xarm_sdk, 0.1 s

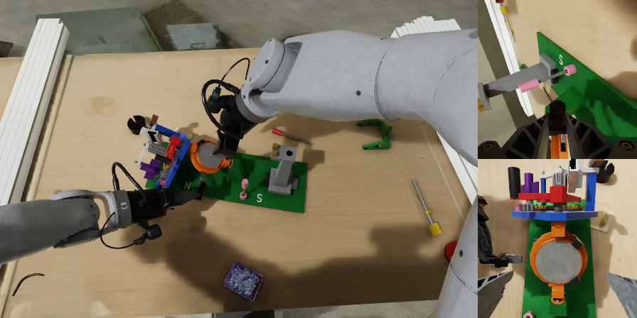R 444 45 196, 9 48 -87, 98 -22 -2, 83. L 346 107 113, 30 -85 -44, 12 49 -86, 13. Camera 101 15 757, 46 -2 -89, -5 -100 0
right.set_servo_cartesian([443.6, 45.3, 196.1, -178.9, -29.3, 76.7])
right.set_gripper_position(850)
left.set_servo_cartesian([345.6, 107.0, 113.0, -116.9, 14.5, -167.4])
left.set_gripper_position(138)

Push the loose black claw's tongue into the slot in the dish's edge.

right.set_servo_cartesian([443.4, 45.3, 195.9, -178.8, -29.3, 76.7])
left.set_servo_cartesian([348.3, 107.1, 112.9, -116.4, 14.6, -167.2])
left.set_gripper_position(0)
